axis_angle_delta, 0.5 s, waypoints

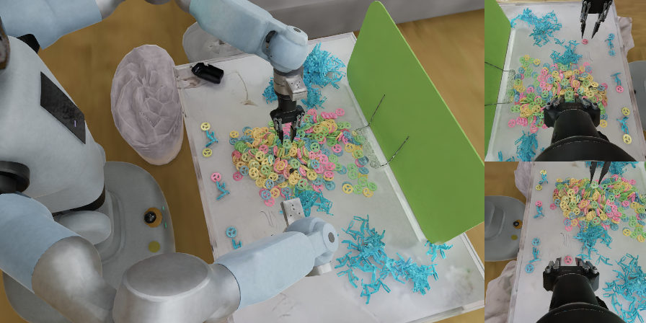R 510 -241 41, 0 29 -96, 100 2 1, 45. L 597 27 79, 1 -29 -96, -100 0 -1, 27. Camera 344 -481 1005, 11 45 -89, 97 -23 0

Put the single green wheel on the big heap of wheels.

right position: 0.1 -0.6 -0.6; rotation: 0.24 0.69 -0.68 0.2; gripper: 4.6
left position: 0.2 0.0 0.2; rotation: 0.86 -0.50 0.11 0.1; gripper: 1.8
